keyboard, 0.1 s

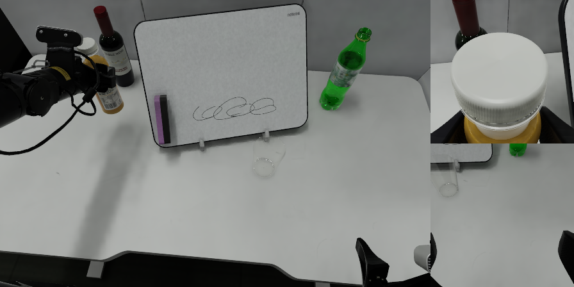R 264 446 98, -3 57 82, 100 -5 7, 101. L -252 476 468, 17 58 79, 98 -1 -20, 53. Camera 685, 0 86 52, 100 0 0

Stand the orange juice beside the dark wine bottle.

R> a9 f4 w23 k1 q2 L> a17 f11 w17 q2 x11
